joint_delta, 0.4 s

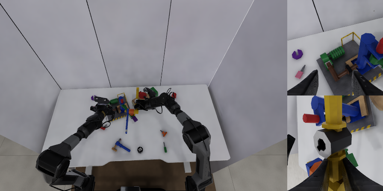R joints 27 115 -91 52 50 -6, 396 24 200, 15 74 -66, 12 -67 -73, 16. L joints -22 84 -50 63 17 -64, 398 213 206, 79 -3 -62, -14 -98 -13, 44. Camera -105 -28 1071, 56 1 -83, 2 -100 -1

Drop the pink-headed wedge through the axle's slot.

R500500500500500500484 L674574512557289591501
